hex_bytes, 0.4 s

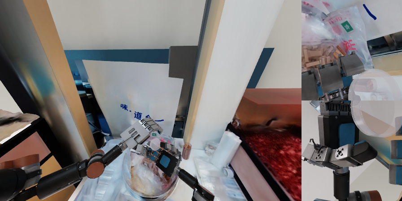R 29 489 401, -56 -82 -13, 82 -51 -27, 55, tips -99 -55 142, -114 -133 143, -82 -141 138, -53 -154 134. L -3 474 408, 21 89 39, 30 -44 84, 93, tips -102 51 143, -130 163 144, -99 175 142, -69 188 140. Base. Camera 846, 0 44 90, 100 1 0

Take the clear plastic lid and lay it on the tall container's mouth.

8008008008008008009E98008008008008008008008008008008008008AC7FB7398008008044E38008008007F08197FD7F18197FE7F281A800800800800
